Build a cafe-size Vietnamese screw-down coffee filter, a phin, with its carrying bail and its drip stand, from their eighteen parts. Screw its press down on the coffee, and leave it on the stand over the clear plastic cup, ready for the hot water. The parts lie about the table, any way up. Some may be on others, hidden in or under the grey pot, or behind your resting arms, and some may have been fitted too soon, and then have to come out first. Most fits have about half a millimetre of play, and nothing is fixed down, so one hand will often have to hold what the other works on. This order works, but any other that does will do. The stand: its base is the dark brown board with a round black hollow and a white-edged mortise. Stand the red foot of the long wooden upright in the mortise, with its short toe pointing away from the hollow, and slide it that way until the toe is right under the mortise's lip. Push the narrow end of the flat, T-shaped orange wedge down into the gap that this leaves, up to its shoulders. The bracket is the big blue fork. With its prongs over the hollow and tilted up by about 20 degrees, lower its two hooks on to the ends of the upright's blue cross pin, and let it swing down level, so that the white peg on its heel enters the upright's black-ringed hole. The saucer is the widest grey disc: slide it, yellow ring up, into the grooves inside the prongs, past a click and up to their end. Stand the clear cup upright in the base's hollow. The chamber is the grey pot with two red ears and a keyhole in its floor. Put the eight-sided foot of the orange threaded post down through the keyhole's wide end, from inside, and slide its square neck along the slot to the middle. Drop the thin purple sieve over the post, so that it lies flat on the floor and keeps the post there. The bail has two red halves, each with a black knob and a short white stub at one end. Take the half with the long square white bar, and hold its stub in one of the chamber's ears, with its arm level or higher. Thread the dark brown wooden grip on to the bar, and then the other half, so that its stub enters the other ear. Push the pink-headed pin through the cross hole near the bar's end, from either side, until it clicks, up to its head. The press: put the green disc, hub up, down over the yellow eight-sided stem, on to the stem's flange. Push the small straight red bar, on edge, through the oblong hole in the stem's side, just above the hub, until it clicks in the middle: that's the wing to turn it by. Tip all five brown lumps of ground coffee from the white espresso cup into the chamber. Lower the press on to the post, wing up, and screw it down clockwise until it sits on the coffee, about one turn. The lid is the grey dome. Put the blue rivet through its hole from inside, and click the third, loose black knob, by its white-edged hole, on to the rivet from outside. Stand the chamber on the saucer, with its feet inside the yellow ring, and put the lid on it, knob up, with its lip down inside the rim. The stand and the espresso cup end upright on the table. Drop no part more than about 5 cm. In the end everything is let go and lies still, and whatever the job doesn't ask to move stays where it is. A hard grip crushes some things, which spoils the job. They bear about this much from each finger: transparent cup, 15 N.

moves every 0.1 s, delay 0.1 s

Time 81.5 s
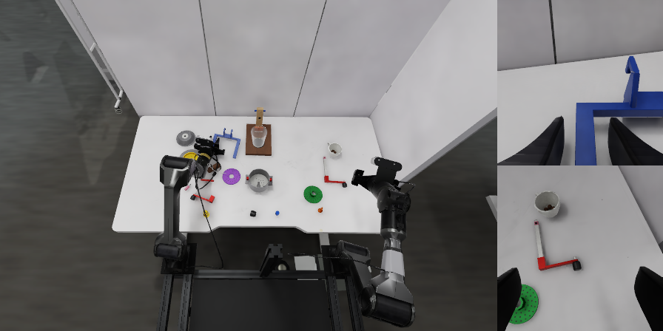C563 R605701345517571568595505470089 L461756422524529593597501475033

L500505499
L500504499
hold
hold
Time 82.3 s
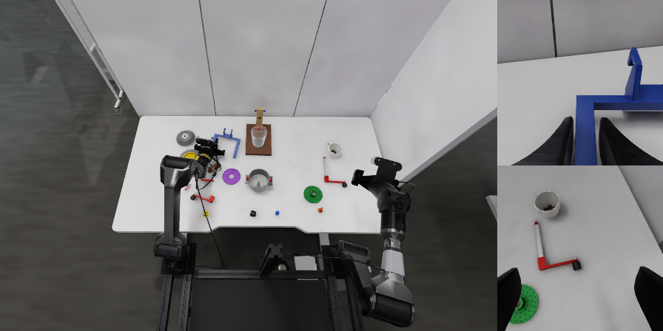C563 R605701345517571568595506470089 L461757422523531592597501476014

L500500500500500500488
L500500500500500500488
L500500500500500500488
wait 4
L500486500
L500473499
L503451503503501499490
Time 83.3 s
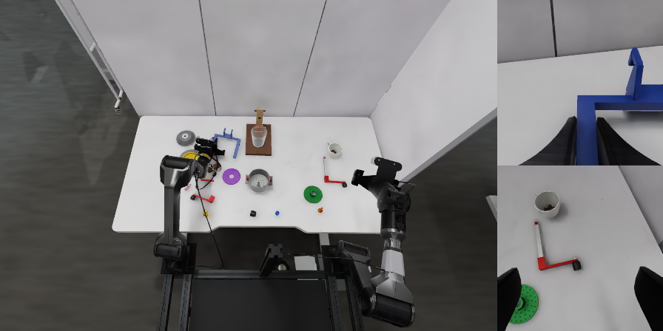C563 R605701345517571568595506470089 L461756422523533592597501476014

L505431507507501498490
L509419511511502498490
L512412512513502497490
L516410514514503497490
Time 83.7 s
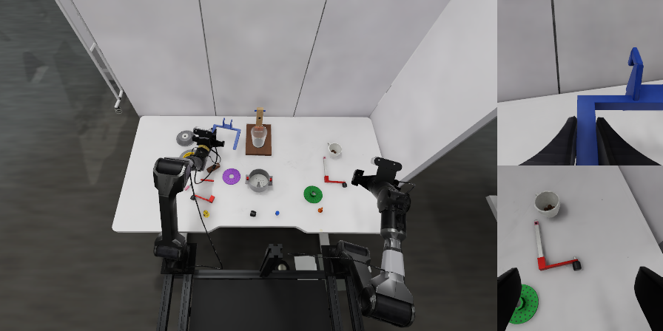C563 R605701345517571568595506470089 L463734425523525594597501476014

L518409513513503497490
L530419520506505498490
L541429526499506498490
L550450528490506500490
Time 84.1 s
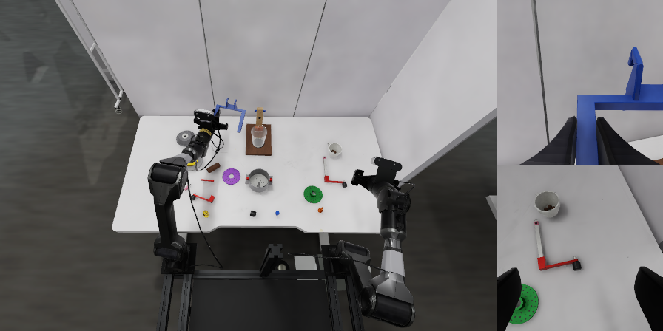C563 R605701345517571568595506470089 L472710433528517595596499472014

L553468527484505501490
L550489521478502504490
L545504515475499505490
L537513503474495506490
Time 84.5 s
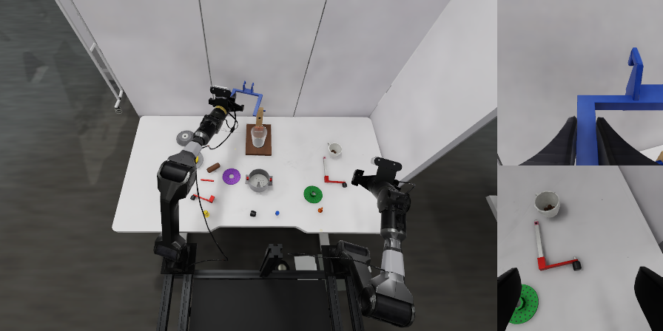C563 R605701345517571568595506470089 L490702441531536588595495469014

L532514495474492506490
L523515484475489507490
L516514475475487507490
L507517468477485507490
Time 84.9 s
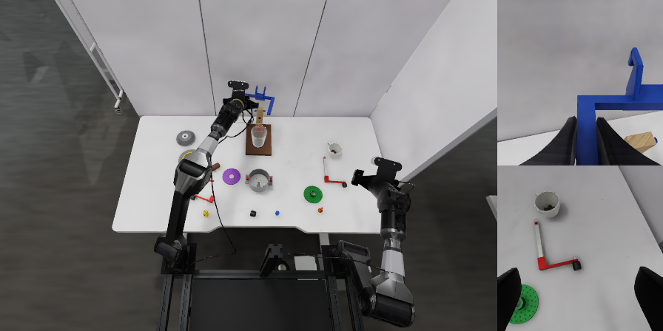C563 R605701345517571568595506470089 L500708437519563575598495479014

L500519465479484507490
L495518474485488506490
L493515485492492504490
L493517493496496504490
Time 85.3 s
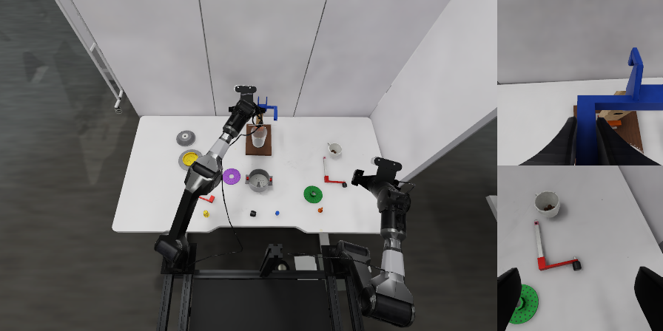C563 R605701345517571568595506470089 L502712428507576565600497493014

L493519497498498503490
L494517499498499504490
L493516499497500504490
L493516499496500505490
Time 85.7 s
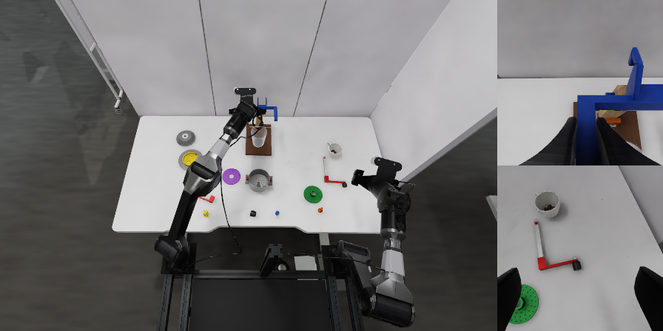C563 R605701345517571568595506470089 L502712428507575566600496495014

L493516499496500505490
L493516498496500505490
L493516498496500505490
L494515499497500504490
L494513499497500504490
L495513498497500504490
L495513498496500503490
